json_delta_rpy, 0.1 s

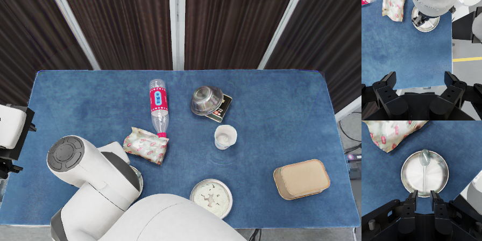R 294 221 119, -2 2 -100, -75 -66 0, 24. L 325 366 330, 2 3 -100, -100 2 -2, 85. Camera 207 -3 886, 37 4 -93, 11 -99 0

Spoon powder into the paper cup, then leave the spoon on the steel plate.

{"right": {"position": {"x": -0.3, "y": -0.4, "z": -3.6}}}
